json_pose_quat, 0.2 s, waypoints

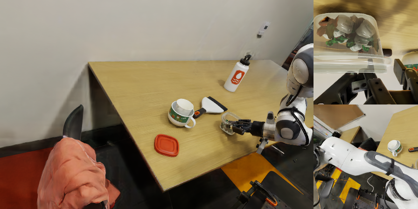R 456 -357 67, 86 9 -51, -10 100 0, 35. Camera 278 624 683, 45 -68 -58, -67 -68 28
{"arm": {"position": [0.456, -0.357, 0.067], "rotation": [0.496, -0.043, 0.867, 0.025], "gripper": 0.035}}

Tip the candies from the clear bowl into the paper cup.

{"arm": {"position": [0.456, -0.356, 0.069], "rotation": [0.499, -0.039, 0.865, 0.022], "gripper": 0.000}}
